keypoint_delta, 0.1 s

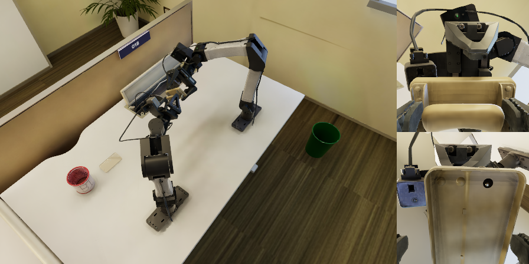R -92 819 818, -37 18 -91, 63 77 -11, 81. L -116 829 788, 27 -25 93, 69 -63 -37, 61. Camera 1095, 0 81 59, 100 0 0

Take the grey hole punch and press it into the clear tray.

R500500500497496500503503499 L501495498489505503511482494
